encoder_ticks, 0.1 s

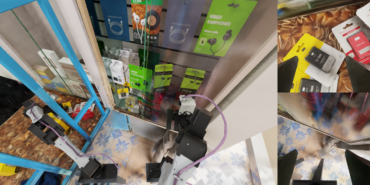R joints -34 46 74 -67 -28 -20, 190 -242 303, 83 2 -56, 1 -100 -1, 87. L joints 52 143 125 -51 58 73, 429 554 75, 79 -36 -50, -47 -87 -11, 87. Camera -82 -61 866, 62 1 -78, -1 -100 -3
1664,2567,2887,1284,1725,1818,87,2644,3670,3466,1468,2707,2879,87

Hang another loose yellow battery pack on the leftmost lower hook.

1664,2567,2887,1284,1725,1818,87,2641,3711,3487,1482,2730,2906,87
